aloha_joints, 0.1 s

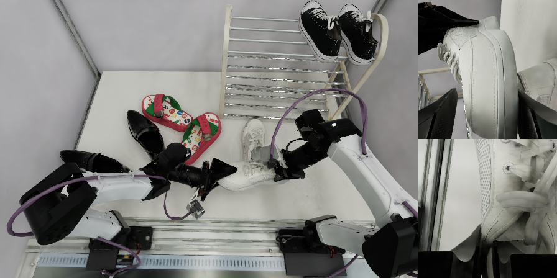R joints 14 70 60 -78 -40 -85, 160 -181 166, -14 62 -77, 98 19 -3, 6. L joints -48 82 26 36 51 103, 165 -40 168, -18 -97 -19, 0 19 -98, 51. Camera -119 15 861, 51 1 -86, 2 -100 -1
[-0.842, 1.427, 0.451, 0.627, 0.896, 1.804, 0.59, 0.245, 1.228, 1.043, -1.362, -0.698, -1.488, 0.07]

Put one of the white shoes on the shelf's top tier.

[-0.843, 1.426, 0.450, 0.650, 0.875, 1.780, 0.11, 0.246, 1.224, 1.040, -1.360, -0.707, -1.484, 0.00]
